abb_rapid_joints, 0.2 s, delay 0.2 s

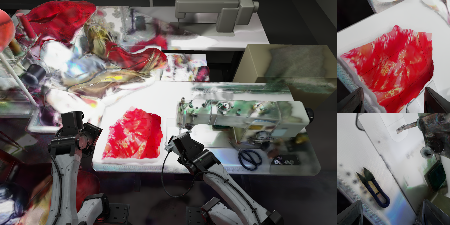R joints 38 60 50 -51 22 -33, 239 -126 173, 60 -1 -80, 72 -43 54, 59. L joints 12 59 65 -63 5 -57, 251 267 236, 56 2 -83, 77 -40 50, 59. Camera -120 -45 984, 56 2 -83, 4 -100 1
T_ROB_R: MoveAbsJ [37.6,59.7,50.3,-50.6,21.9,-33.2], vmax, fine, tool0;
T_ROB_R: g_MoveTo 58.8;
T_ROB_L: MoveAbsJ [12.3,58.7,65.1,-63.0,5.5,-56.6], vmax, fine, tool0;
T_ROB_L: g_MoveTo 59.3;

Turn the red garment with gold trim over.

T_ROB_R: MoveAbsJ [31.7,57.3,52.9,-54.6,17.2,-36.3], vmax, fine, tool0;
T_ROB_R: g_MoveTo 59.7;
T_ROB_L: MoveAbsJ [13.0,60.6,69.8,-65.9,6.3,-51.9], vmax, fine, tool0;
T_ROB_L: g_MoveTo 59.9;
